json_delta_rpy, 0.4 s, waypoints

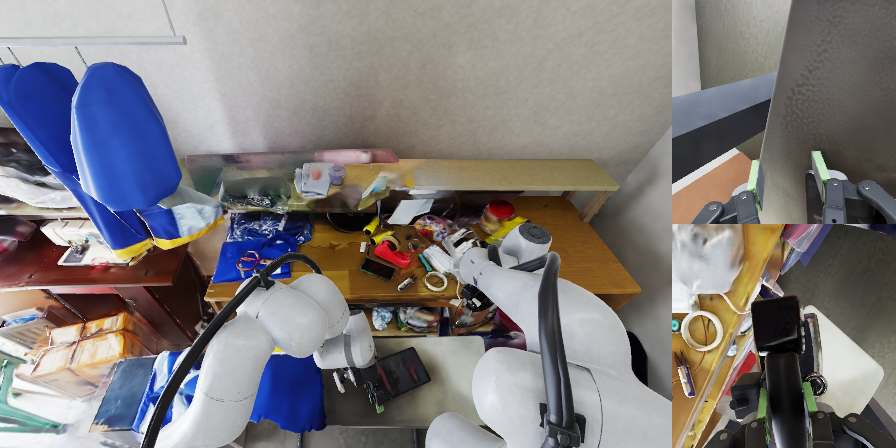R 480 -461 237, 16 -8 -98, -80 -59 -8, 32. L 223 -110 -81, -59 -26 -76, 69 32 -65, 49. Camera -50 11 1087, 70 2 -72, 2 -100 -1

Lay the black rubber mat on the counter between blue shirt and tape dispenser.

{"right": {"grip": 0.00}, "left": {"position": {"x": 9.4, "y": -6.4, "z": -0.9}, "rotation": {"roll": -0.5, "pitch": 0.0, "yaw": 0.5}, "grip": 0.57}}
